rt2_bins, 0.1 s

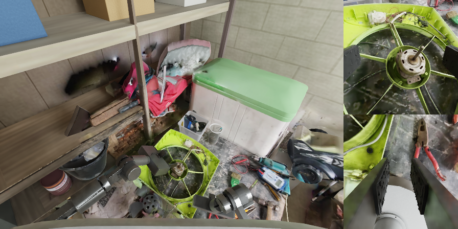R 341 -177 148, 26 -2 -96, -27 -96 -5, 23. L 576 9 213, 46 -62 -64, -80 -60 0, 94. Base. Camera 58 2 1023, 74 0 -67, 0 -100 1

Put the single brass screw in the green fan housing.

0 124 118 136 131 131 114 197 128 128 128 128 128 128 0 128 128 128
